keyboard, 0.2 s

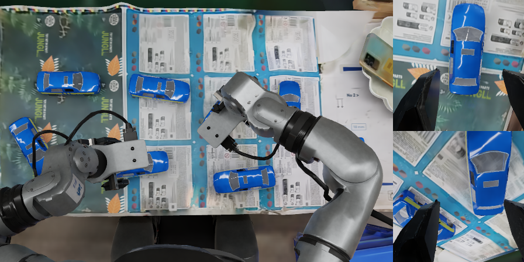R 109 790 146, 9 99 4, -73 4 68, 60. L -112 785 38, 35 94 4, 18 -3 -98, 60. Camera 865, 3 99 13, 100 -3 0

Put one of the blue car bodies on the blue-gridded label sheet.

R> a2 f2 w1 i1 q1 L> d2 f2 s1 e1
